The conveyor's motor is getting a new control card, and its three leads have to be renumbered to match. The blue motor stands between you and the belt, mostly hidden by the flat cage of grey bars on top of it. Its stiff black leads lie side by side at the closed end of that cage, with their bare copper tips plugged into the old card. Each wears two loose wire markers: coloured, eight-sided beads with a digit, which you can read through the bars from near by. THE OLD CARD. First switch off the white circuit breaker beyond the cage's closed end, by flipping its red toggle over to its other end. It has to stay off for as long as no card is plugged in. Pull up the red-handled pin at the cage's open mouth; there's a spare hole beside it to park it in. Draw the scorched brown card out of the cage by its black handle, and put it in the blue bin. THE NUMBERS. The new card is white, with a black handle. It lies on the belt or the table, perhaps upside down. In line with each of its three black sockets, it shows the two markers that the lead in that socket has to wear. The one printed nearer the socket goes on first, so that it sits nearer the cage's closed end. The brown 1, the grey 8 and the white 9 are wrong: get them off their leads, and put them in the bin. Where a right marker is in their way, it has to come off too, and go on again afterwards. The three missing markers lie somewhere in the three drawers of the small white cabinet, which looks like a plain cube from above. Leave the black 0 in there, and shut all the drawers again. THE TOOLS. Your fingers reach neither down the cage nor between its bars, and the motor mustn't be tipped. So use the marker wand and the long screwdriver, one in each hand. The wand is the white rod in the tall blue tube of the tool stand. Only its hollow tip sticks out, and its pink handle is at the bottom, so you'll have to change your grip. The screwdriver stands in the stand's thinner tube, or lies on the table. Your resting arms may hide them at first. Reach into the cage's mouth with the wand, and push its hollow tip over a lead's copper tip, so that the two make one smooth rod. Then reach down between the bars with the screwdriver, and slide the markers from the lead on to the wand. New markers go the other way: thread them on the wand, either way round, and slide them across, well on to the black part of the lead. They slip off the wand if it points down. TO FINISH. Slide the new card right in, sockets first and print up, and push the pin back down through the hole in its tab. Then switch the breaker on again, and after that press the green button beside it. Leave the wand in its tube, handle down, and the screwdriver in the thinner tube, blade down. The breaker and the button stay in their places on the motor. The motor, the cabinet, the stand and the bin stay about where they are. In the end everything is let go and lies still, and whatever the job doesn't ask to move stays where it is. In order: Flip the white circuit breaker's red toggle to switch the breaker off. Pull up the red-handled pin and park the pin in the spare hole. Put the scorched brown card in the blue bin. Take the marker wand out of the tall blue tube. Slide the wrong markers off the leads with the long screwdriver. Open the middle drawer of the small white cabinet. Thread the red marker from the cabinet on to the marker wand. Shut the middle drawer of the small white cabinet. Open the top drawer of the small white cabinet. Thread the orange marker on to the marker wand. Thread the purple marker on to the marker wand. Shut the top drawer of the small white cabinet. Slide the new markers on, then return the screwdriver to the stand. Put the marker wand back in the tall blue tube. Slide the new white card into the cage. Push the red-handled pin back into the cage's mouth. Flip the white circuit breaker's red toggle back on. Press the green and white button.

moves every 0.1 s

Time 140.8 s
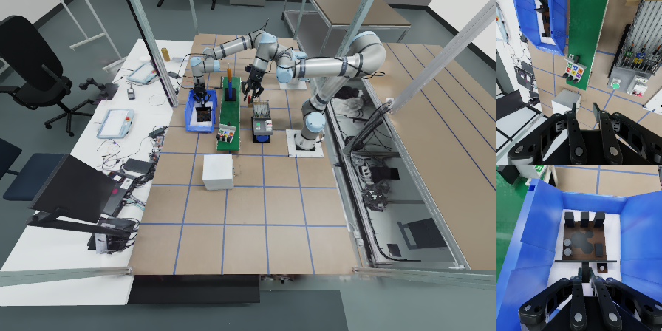C561 R423743517504594466401500488025 L506674456470587460592538513038

R500483506500500500519 L498499507493515500500
R500478507 L499499505495512500500
R499473508 L499499505495511500500
R499471508 L499499505496510500500
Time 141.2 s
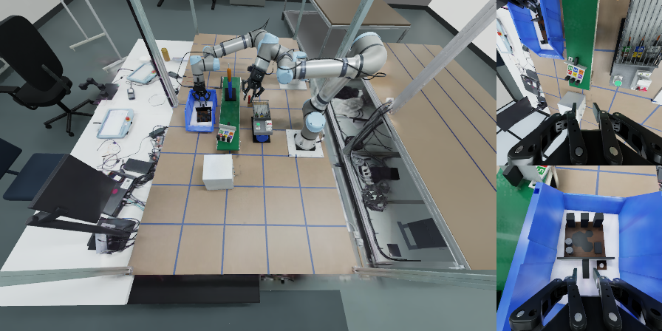C561 R423740519505594466401501488037 L505674457466585460593538500038

R498470508 L499500504496509500500
R498470508 L499500504496509500500
R498470508 L499500504496509500500
R498470508 L499500504496509500500
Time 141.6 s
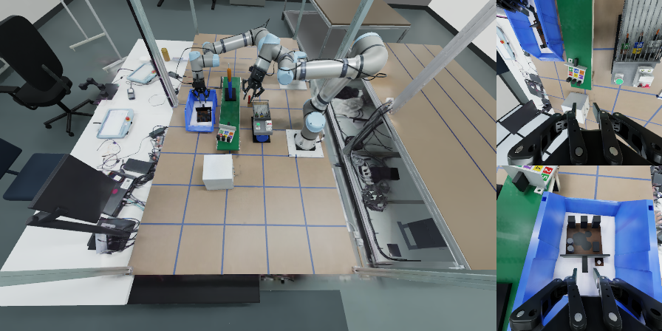C561 R423735520505594466401501488037 L505674458463584460592537493038

R498469508 L499499504496509500500
R499469508 L499499505496509500500
R499469508 L499499505496509500500
R499470508 L499499505497509500500
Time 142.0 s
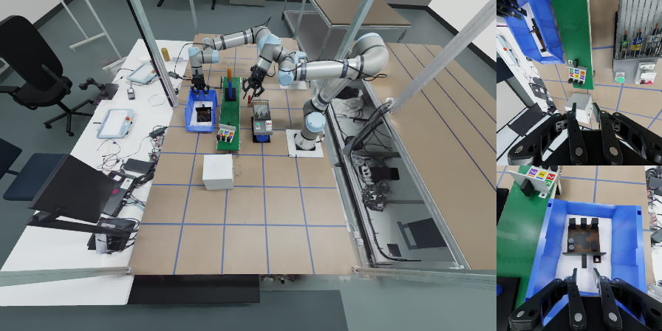C561 R423729523505594466401501488037 L505674459460582460592537484038

R499470508 L499500505496510500500
R499470508 L499500505496511500500
R499470508 L498500506495512500500
R499470508 L498500506495513500500
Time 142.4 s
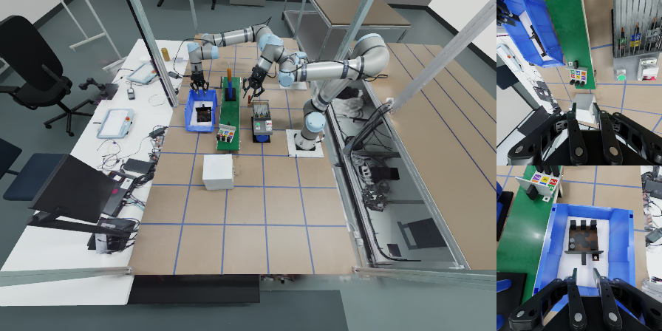C561 R422724524505594466401501488037 L504674460457581461590536476038

R500472507499501500500 L498499506495512500500
R501473507 L498499506495513500500
R502474507498502500500 L499499507494514500500
R503475507498503501500 L499499507494514499500
